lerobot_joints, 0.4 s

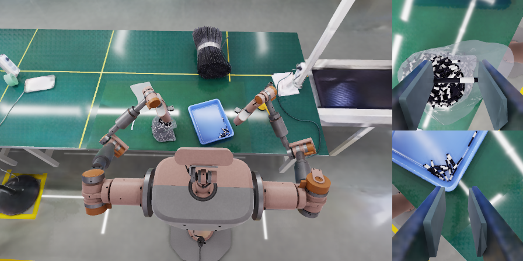R joints 148 -75 -121 -85 47 113 -11, 506 -204 189, 18 19 -96, 76 -65 1, 19. L joints -132 -78 137 -103 -45 106 8, 508 199 203, 10 -22 -97, -93 -37 -1, 38. Camera -189 6 1354, 47 3 -88, 3 -100 -1
{"right_j1.pos": 148.5, "right_j2.pos": -75.5, "right_j3.pos": -121.0, "right_j4.pos": -84.8, "right_j5.pos": 47.3, "right_j6.pos": 112.8, "right_j7.pos": -11.0, "right_grip.pos": 24, "left_j1.pos": -131.7, "left_j2.pos": -78.2, "left_j3.pos": 136.8, "left_j4.pos": -102.8, "left_j5.pos": -44.7, "left_j6.pos": 105.8, "left_j7.pos": 8.4, "left_grip.pos": 49}

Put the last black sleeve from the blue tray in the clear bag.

{"right_j1.pos": 148.5, "right_j2.pos": -75.5, "right_j3.pos": -121.0, "right_j4.pos": -84.8, "right_j5.pos": 47.3, "right_j6.pos": 112.8, "right_j7.pos": -11.0, "right_grip.pos": 23, "left_j1.pos": -131.6, "left_j2.pos": -77.5, "left_j3.pos": 136.3, "left_j4.pos": -102.8, "left_j5.pos": -45.2, "left_j6.pos": 105.6, "left_j7.pos": 9.4, "left_grip.pos": 40}
